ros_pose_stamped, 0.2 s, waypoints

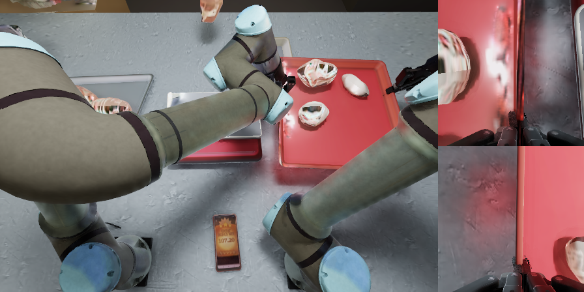R 554 -602 154, 3 44 -90, 5 90 44, 3. L 518 -208 157, -3 -43 -90, 7 90 -43, 4. Camera 80 -11 767, 39 1 -92, 1 -100 -1
right_pose: {position: {x: 0.5540, y: -0.6016, z: 0.1537}, orientation: {x: 0.026, y: 0.973, z: 0.227, w: 0.009}}
right_gripper: {position: 0.0031}
left_pose: {position: {x: 0.5175, y: -0.2078, z: 0.1565}, orientation: {x: -0.038, y: -0.975, z: 0.220, w: 0.006}}
left_gripper: {position: 0.0044}

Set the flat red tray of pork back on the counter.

right_pose: {position: {x: 0.5585, y: -0.6700, z: 0.1102}, orientation: {x: 0.026, y: 0.973, z: 0.228, w: 0.010}}
right_gripper: {position: 0.0003}
left_pose: {position: {x: 0.5225, y: -0.2762, z: 0.1128}, orientation: {x: -0.040, y: -0.975, z: 0.219, w: 0.006}}
left_gripper: {position: 0.0000}
